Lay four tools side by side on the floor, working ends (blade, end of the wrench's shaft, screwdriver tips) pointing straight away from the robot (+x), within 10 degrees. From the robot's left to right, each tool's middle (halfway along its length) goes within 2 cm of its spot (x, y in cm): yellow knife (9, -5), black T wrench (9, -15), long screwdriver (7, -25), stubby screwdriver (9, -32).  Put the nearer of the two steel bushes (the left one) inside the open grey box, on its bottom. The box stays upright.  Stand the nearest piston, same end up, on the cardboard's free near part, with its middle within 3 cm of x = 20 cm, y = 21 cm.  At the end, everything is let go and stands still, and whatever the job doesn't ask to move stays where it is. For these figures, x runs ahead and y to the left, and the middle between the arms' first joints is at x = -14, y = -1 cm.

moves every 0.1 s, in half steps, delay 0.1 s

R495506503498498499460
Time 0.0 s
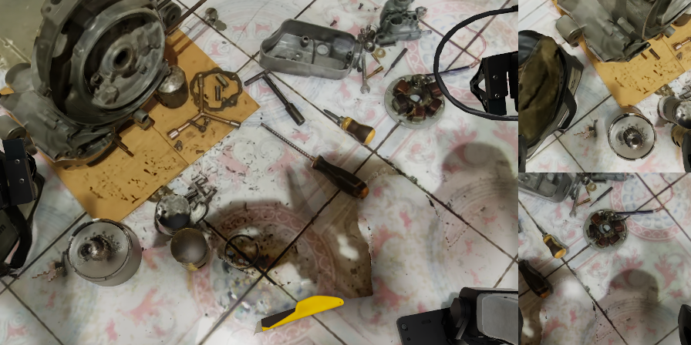C570 R578638331490587548598501521098 L420639300492588547598500517098

R491510504496494499460
R471538515487482496481
R447564525479470494500
R424594535470456489500
R413608542467448484500
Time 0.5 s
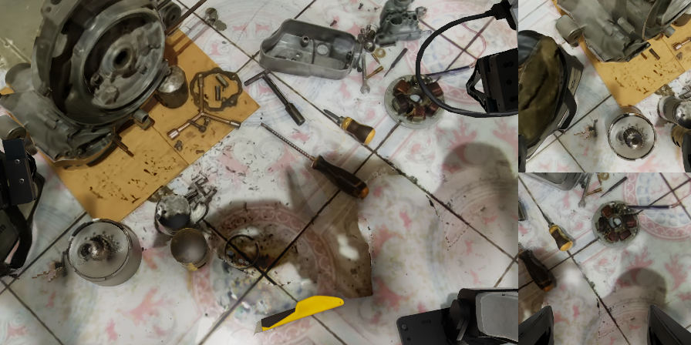C570 R570647334486592535594502533059 L420639300492588547598500517098

R408612547468442481500
R408614547469442479500
R410610547474440476500
R410600554480440476500
R423582553489448478500
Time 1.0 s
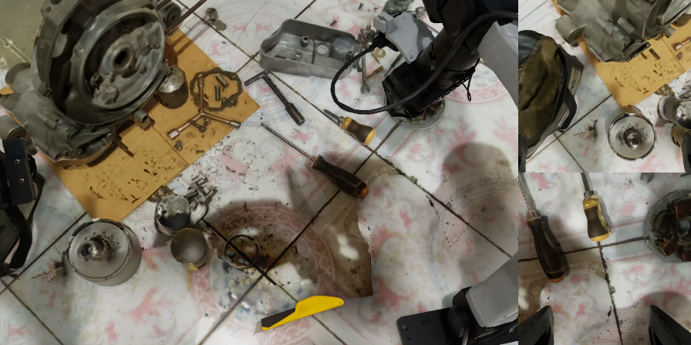C570 R552672341489599504577506563059 L420639300492588547598500517098

R438574549495456482500
R464572538501472488500
R481576530506482493500
R494558515505490495500
R501548498497494495500
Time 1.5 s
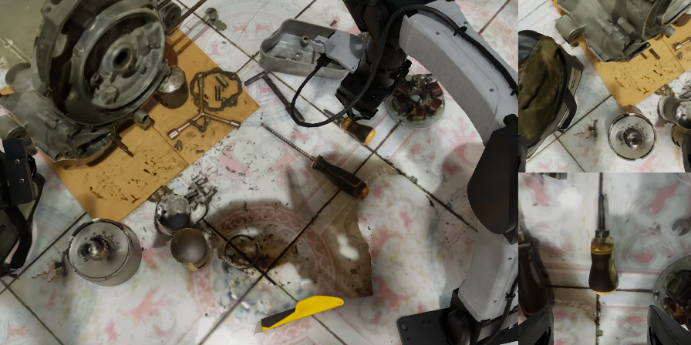C570 R542690348498600498562503578059 L420639300492588547598500517098

R498528499499496496500
R498516501
R496510501
R496508501
R495508503
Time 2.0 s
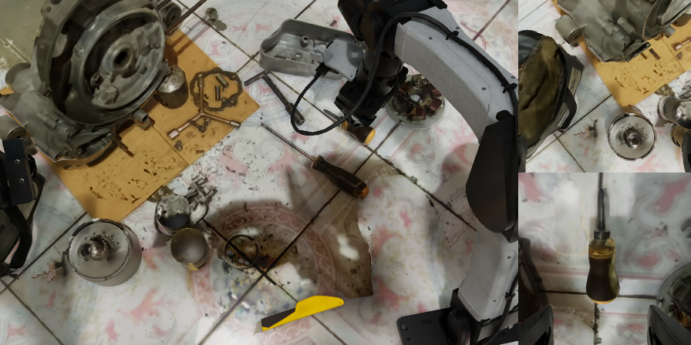C570 R543693347499600497562503579059 L420639300492588547598500517098

R495508503
R498508501
R500506500
R500504500
hold
